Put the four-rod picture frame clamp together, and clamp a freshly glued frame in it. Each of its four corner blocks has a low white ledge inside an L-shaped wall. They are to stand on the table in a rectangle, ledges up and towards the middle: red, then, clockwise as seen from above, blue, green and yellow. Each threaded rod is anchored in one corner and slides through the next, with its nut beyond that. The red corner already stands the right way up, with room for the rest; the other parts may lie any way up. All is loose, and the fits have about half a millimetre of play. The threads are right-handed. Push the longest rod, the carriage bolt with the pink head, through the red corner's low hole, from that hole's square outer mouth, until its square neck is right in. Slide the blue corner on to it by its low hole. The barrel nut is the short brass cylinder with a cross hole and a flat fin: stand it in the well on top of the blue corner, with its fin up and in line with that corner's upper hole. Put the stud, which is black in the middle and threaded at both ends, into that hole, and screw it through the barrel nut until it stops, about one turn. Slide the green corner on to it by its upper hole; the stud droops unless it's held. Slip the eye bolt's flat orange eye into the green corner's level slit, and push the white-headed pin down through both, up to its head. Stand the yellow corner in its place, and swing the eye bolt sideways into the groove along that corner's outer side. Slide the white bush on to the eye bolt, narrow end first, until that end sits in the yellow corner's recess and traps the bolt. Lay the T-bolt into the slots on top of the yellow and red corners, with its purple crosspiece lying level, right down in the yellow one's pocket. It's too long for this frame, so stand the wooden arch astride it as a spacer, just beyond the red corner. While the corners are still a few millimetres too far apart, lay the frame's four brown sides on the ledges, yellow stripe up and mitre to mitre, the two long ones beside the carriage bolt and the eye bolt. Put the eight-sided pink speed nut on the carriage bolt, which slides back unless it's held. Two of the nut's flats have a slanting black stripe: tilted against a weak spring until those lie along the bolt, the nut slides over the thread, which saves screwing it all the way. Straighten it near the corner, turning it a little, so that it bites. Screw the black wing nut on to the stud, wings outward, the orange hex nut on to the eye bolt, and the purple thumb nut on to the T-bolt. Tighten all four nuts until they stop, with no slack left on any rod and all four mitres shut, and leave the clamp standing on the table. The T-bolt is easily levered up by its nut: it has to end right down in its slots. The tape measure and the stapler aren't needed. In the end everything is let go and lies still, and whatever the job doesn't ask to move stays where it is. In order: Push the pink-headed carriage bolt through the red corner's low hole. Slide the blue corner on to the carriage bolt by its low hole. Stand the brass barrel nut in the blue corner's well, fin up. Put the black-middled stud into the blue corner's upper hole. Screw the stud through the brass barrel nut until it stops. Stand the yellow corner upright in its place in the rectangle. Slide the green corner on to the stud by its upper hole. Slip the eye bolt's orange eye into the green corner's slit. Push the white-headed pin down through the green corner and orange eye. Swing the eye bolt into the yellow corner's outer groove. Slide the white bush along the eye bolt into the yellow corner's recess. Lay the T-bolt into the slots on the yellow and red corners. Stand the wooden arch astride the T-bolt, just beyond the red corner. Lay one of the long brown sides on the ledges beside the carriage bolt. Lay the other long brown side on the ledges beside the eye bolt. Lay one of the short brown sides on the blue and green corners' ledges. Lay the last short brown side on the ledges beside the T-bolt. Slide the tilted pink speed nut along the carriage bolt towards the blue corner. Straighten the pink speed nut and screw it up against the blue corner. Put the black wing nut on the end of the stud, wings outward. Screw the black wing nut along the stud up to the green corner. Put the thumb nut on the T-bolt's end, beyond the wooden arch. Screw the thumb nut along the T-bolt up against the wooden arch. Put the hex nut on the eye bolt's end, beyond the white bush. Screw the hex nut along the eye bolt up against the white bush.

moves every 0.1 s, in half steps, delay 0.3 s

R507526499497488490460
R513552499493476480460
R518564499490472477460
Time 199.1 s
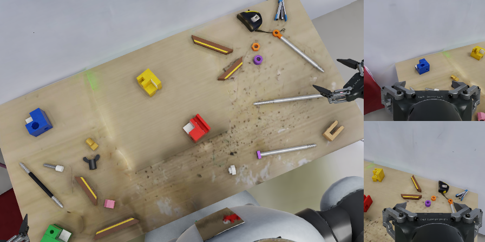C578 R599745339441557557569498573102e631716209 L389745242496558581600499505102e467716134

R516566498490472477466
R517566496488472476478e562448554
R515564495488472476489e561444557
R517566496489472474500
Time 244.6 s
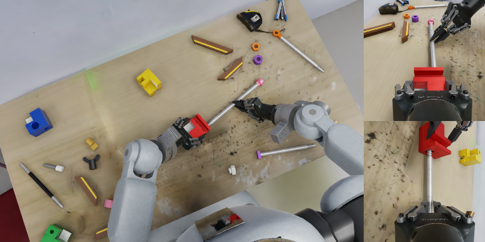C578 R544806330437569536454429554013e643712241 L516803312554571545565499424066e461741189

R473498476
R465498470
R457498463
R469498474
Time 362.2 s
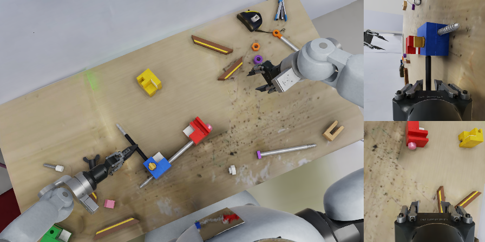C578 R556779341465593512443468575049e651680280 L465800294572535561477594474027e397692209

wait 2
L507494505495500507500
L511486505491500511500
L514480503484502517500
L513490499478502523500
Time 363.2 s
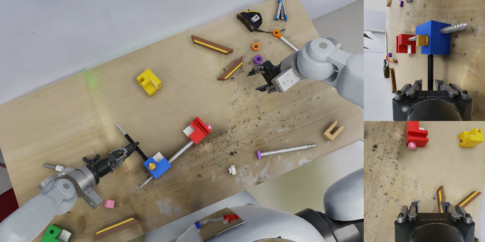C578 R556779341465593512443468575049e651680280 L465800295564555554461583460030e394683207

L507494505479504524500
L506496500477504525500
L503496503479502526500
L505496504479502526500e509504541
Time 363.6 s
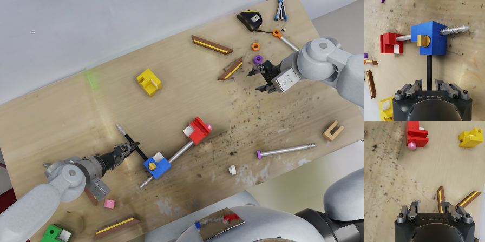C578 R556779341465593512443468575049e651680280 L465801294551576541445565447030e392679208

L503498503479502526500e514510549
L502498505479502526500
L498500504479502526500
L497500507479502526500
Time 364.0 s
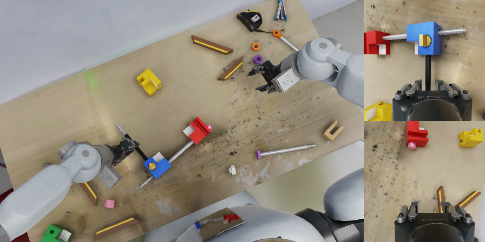C578 R556779341465593512443468575049e651680280 L464801294534591526434542438030e394678217

L493500506478502528500
L494500508478502528500
L493502506478500528500
L491504505478500528500e553520571
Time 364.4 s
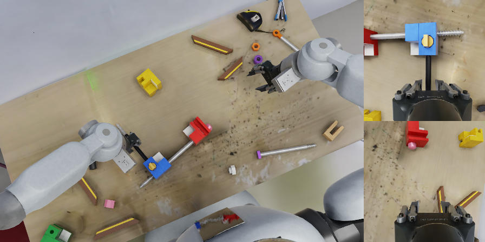C578 R556779341465593512443468575049e651680280 L464802294518598511428520434030e398678230

L492504503475502529500e560518570
L496502505476500527500
L493502506478500528500
L488502502477500530500
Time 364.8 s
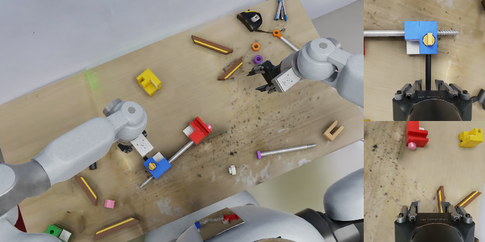C578 R556779341465593512443468575049e651680280 L463802294494599490425489434030e410681248

L495502502489500517500e549492544
L494504504e517486518
L488500504
hold
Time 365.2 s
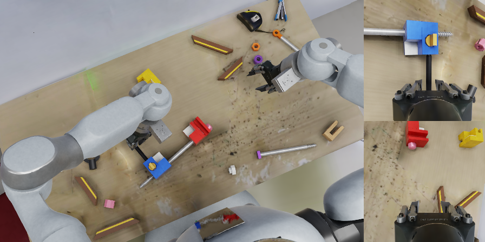C578 R556779341465593512443468575049e651680280 L464802293476594475429466439030e424683261

hold
L499500497496500505500
L502498494492500510500
L504498495492500510500
L500500496496500505500e520482519
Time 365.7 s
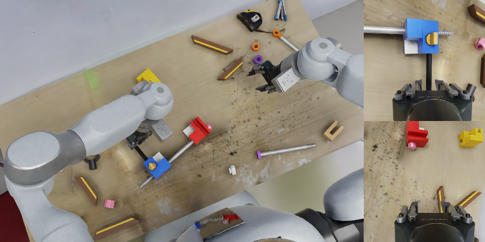C578 R556779341465593512443468575049e651680280 L463802294474593474430464439030e426682264

L496502498e510480513
L492498503
hold
hold
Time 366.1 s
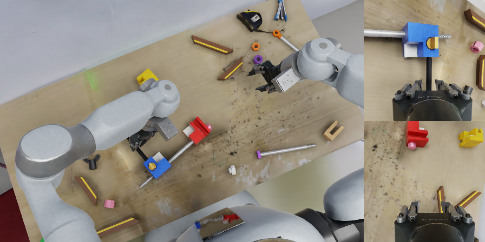C578 R556779341465593512443468575049e651680280 L464802292471591470431458441030e431681267

hold
L499502502497500503500
L497502501493500508500
L501502498492500510500
L502500494494500510500e541490526
L502500496495500507500e528484520
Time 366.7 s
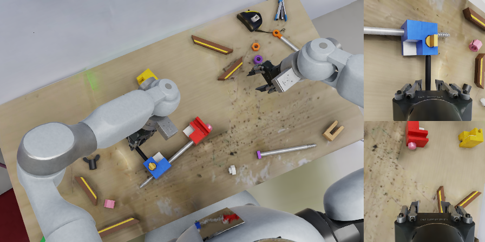C578 R556779341465593512443468575049e651680280 L463802293469590469432456442030e433680268

L496498505
L495500502500498500478
L497500501500500500478
L497500501500500500485
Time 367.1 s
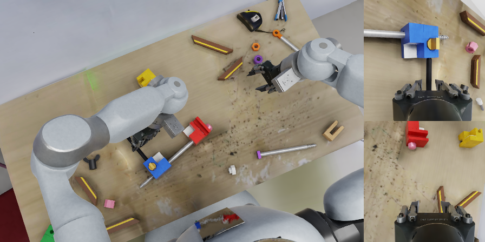C578 R556779341465593512443468575049e651680280 L464802292464587465434450444030e439680272

L499500502500500500495
L499500502500500500495
L499500502500500500495
L502498496507500494490
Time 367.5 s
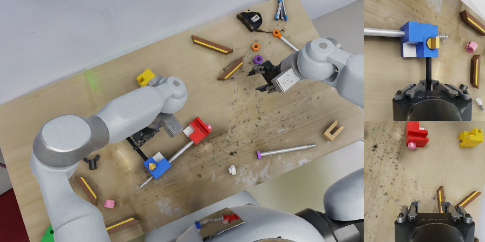C578 R556779341465593512443468575049e651680280 L464802292464586465434450444013e439680272

L505496493512500487490
L507496492517500479490
L507498492522500472490
L506498492526500469490e414466445
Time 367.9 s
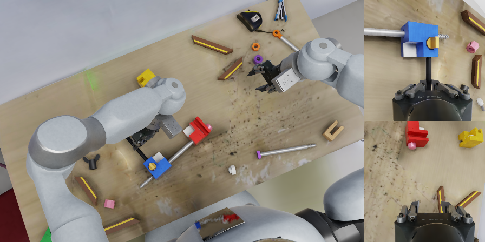C578 R556779341465593512443468575049e651680280 L464802292467589468433454442013e435678270

L507498492525500471490e420474437
L506498492523500470490
L505500493523500470490
L502500494523500470490
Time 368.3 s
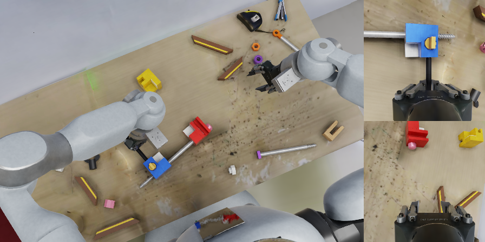C578 R556779341465593512443468575049e651680280 L464802292485598484427479435013e419673260

L502500494523500470490
L500502494525498471490
L500502494525498471490
L499504493523500470490
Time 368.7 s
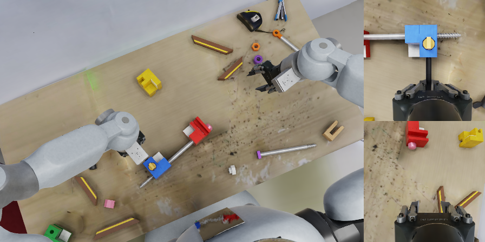C578 R556779341465593512443468575049e651680280 L465802293507600503426507433013e405671244

L496504494523500470490e469518412
L493506495522498472490e477522415
L491508496522496472490
L491508496524496473490
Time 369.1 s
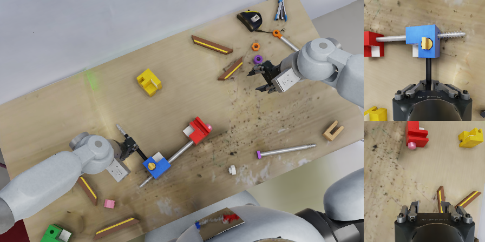C578 R556779341465593512443468575049e651680280 L465802293529593522431536438013e396671227

L489510495524498473490
L487512495522498472490
L484514496521496474490
L483514495523496475490
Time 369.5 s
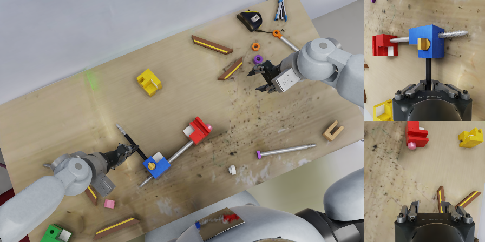C578 R556779341465593512443468575049e651680280 L465801293546581537441559445013e392675213

L483516495523498475490
L484514498521498476490
L487512499521498476490e521558496
L494504500518498482490e518548492
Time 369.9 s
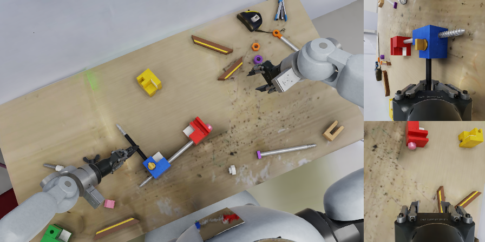C578 R556779341465593512443468575049e651680280 L466801294564557552460582460013e393682208

L497498501512496487490
L499498502507498494518
L499500502503500499518
L499502502500500500514
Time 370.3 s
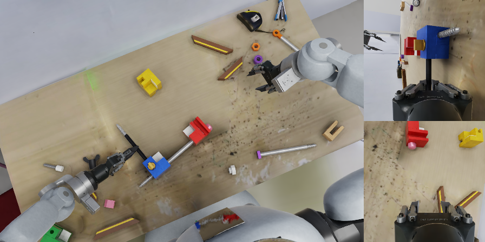C578 R556779341465593512443468575049e651680280 L466800294571537560475593472013e397691208

hold
hold
hold
hold
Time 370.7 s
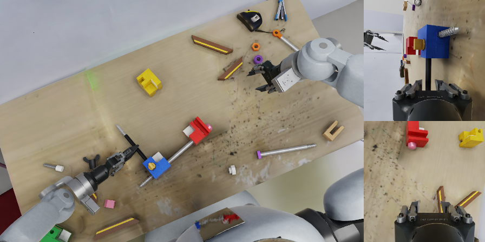C578 R556779341465593512443468575049e651680280 L466800294572535561477594474029e397692208

L506492502495500507500
L512486503490500513500
L514480503484502517500
L516488498478502523500
L511490500479502526500
L512492498478504523500
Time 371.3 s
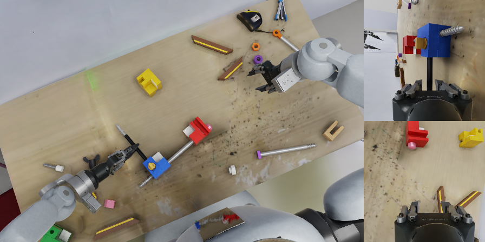C578 R556779341465593512443468575049e651680280 L466800294568544558470590468029e396688207

L505496498477502525500
L504496500479502526500e496484505
L505496498479502526500e499492513
L504496502479502526500
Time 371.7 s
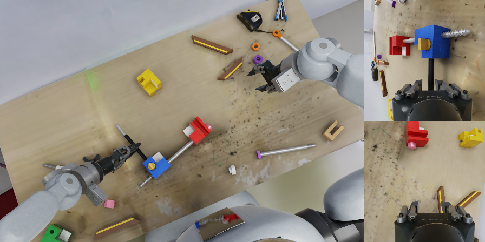C578 R556779341465593512443468575049e651680280 L466800294558566548453575453029e393680207

L505494504479502526500
L503496503477502525500
L501498503477504525500
L500498506478504528500
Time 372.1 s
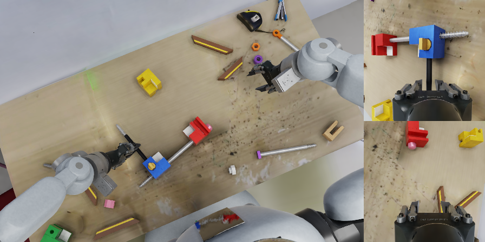C578 R556779341465593512443468575049e651680280 L465801293545582536441557443029e393678210

L498498506478502528500
L498500506479502526500e529514566
L493502506478500528500e534518566
L494502504478500528500
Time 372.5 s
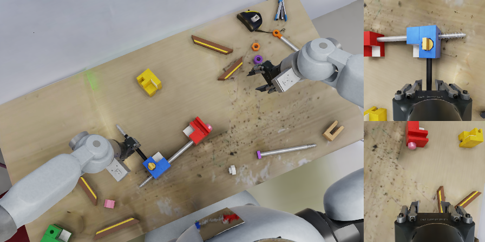C578 R556779341465593512443468575049e651680280 L465802293525595517430530435029e396678225

L495500507478502528500
L491500507478500528500
L491502505478500528500
L488504504477500530500
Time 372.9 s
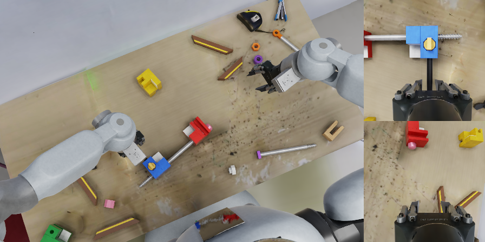C578 R556779341465593512443468575049e651680280 L465802293505600499425503433029e404680240

L490502503477500530500
L491500501477500530500
L493502501487500516500e549494544
L494504504e517488518
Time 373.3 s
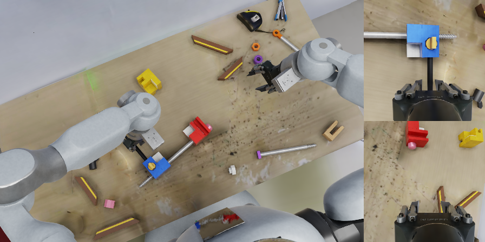C578 R556779341465593512443468575049e651680280 L464802293487598484426480435029e416682254

L485500505
hold
hold
L500498496495500507500
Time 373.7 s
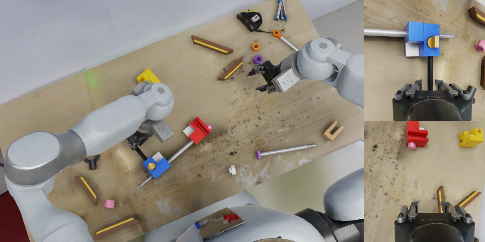C578 R556779341465593512443468575049e651680280 L464802293476594474430465438029e426682263

L501496492491500511500
L505498493494500508500
L497502497e518482518
L496502498e511480515
L494498504
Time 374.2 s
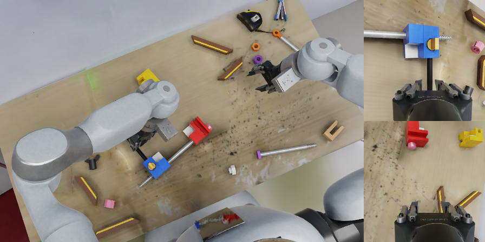C578 R556779341465593512443468575049e651680280 L464802292472591471431460440029e429682265

hold
hold
hold
L495500502496502505500
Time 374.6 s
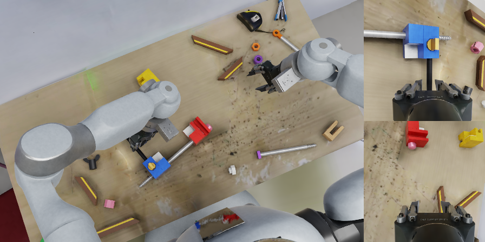C578 R556779341465593512443468575049e651680280 L464802292471591470432458440029e431680268

L494500504493502508500
L497500503492500510500
L496500498492500510500e541490526
L499502497495500507500e528486520
L493498506
L495500502499500502494
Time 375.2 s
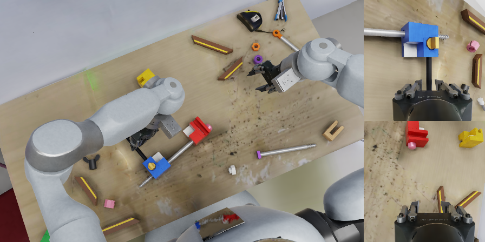C578 R556779341465593512443468575049e651680280 L464802292466588466433452443029e436681270

L497500501500500500494
L498500499500500500488
L499500497500500500488
L498500499500500500488
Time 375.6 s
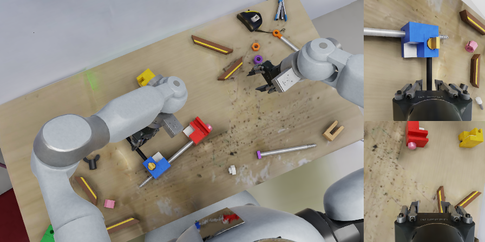C578 R556779341465593512443468575049e651680280 L464802292464586465434450444028e439679272

L498500499500500500492
L498500499500500500495
L498500499500500500495
L497500501500500500495
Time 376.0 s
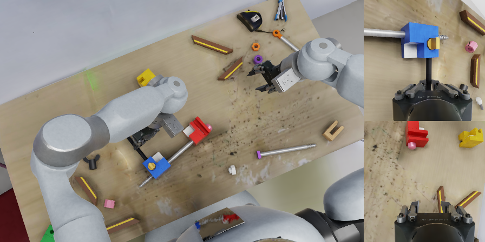C578 R556779341465593512443468575049e651680280 L464802292464587465434450444013e439679272

L502498496505500493504
L503496493512500487500
L506496492519500480500
L508498490522500472500
L506498490523500470500e416470446
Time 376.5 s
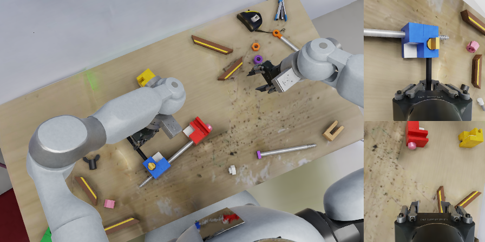C578 R556779341465593512443468575049e651680280 L464802292467589468433454442013e435678270

L506500492523500470500e422476438
L507500492523500470500
L505500493524500469500
L505500493524500469500
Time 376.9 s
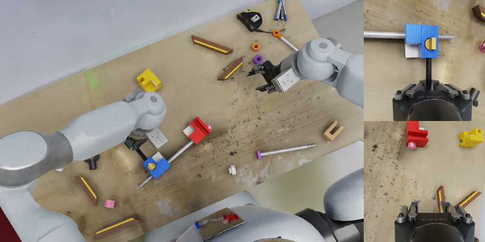C578 R556779341465593512443468575049e651680280 L464802292485598484427478435013e419672260

L502500494523500470500
L502502494525500471500
L500502496525498471500
L498504495523498470500
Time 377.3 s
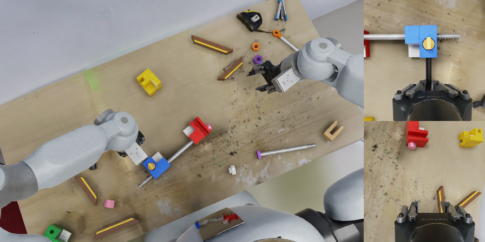C578 R556779341465593512443468575049e651680280 L464802293508600503426507434013e404670244

L497506497522498472500e471520412
L495506496522498472500e478524417
L493506495523498470500
L491508496522498472500
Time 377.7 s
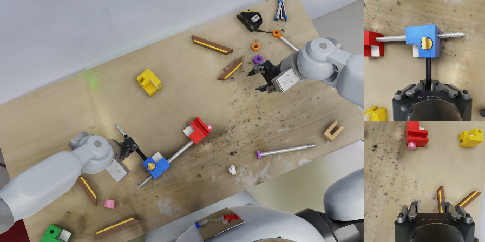C578 R556779341465593512443468575049e651680280 L465801293527594519430533437013e396671229

L488510497522498472500
L486512497524496473500
L484512496524496473500
L484514496521498474500
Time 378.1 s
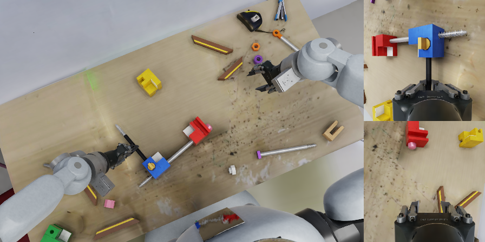C578 R556779341465593512443468575049e651680280 L465801294546581536440558445013e392675214

L483516495521498474500
L486514498523496475500e517554490
L488512497521496476500e522558494
L494504500517498481500
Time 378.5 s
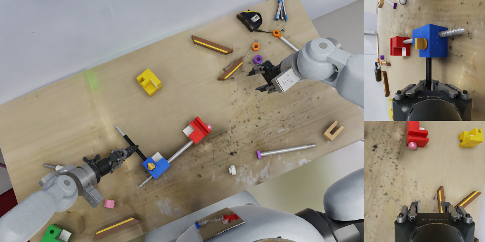C578 R556779341465593512443468575049e651680280 L465801294564557552459582460013e394682209

L500498500512500487500
L500500500505500493518
L499502502501500498517
L499500502500498500513
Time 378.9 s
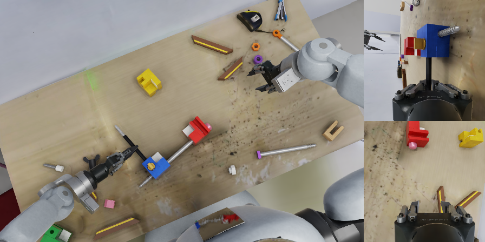C578 R556779341465593512443468575049e651680280 L465800294572537560475593473013e397691208

hold
hold
hold
hold
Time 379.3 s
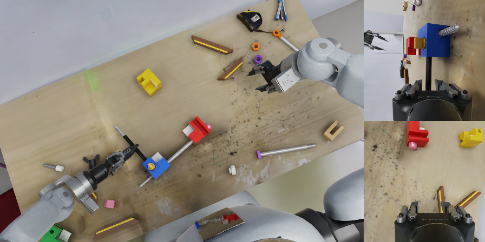C578 R556779341465593512443468575049e651680280 L465800294572534560477594474029e398692209

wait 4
L500486496490500513500
L502470490479500524500
L506456492479500524500
L510464487478502523500
L505468489477502525500
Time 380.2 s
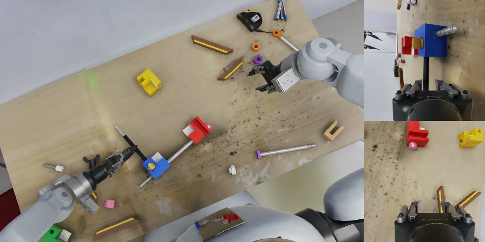C578 R556779341465593512443468575049e651680280 L463800293568544559470590468030e395688206

L506464496477502525500
L506466496477502525500
L503468499477504525500e497482501
L497474507477498519540e500492511
